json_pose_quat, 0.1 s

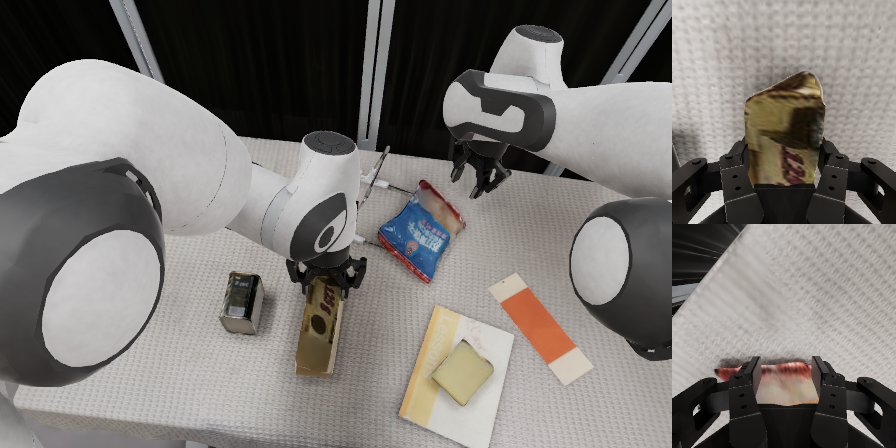R 694 -163 66, -11 9 -99, -72 -69 1, 45. L 437 89 39, -21 1 -98, 3 -100 -1, 53. Camera 85 25 831, 53 7 -85, 13 -99 0
{"right": {"position": [0.694, -0.163, 0.066], "rotation": [0.023, -0.917, 0.393, 0.067], "gripper": 0.045}, "left": {"position": [0.437, 0.089, 0.039], "rotation": [0.005, -0.994, -0.014, 0.106], "gripper": 0.053}}

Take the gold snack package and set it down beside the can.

{"left": {"position": [0.436, 0.087, 0.031], "rotation": [-0.002, -0.994, -0.009, 0.110], "gripper": 0.085}}
